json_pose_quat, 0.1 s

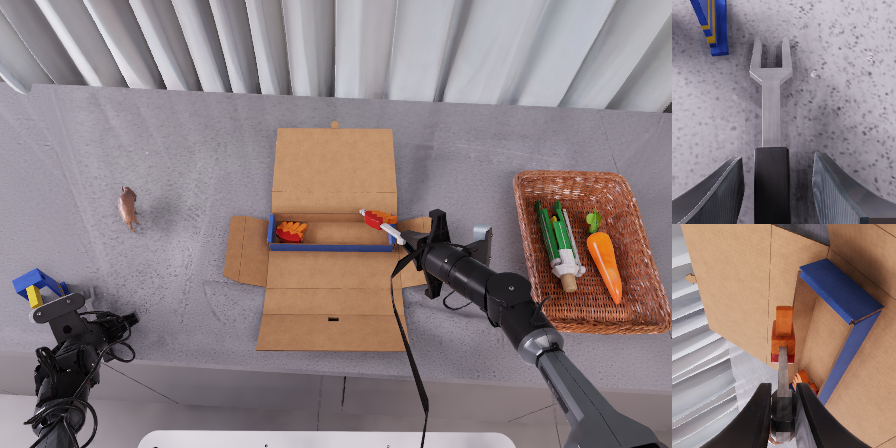R 382 -135 117, 69 53 -49, -55 -5 -83, 11. L 246 424 21, 53 30 -79, 50 -87 1, 36. Camera -3 -10 854, 49 0 -87, 1 -100 0
{"right": {"position": [0.382, -0.135, 0.117], "rotation": [0.483, -0.707, 0.494, -0.152], "gripper": 0.011}, "left": {"position": [0.246, 0.424, 0.021], "rotation": [0.082, -0.913, -0.246, -0.315], "gripper": 0.036}}

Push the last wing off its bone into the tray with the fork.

{"right": {"gripper": 0.000}, "left": {"position": [0.244, 0.426, 0.015], "rotation": [0.093, -0.919, -0.229, -0.308]}}
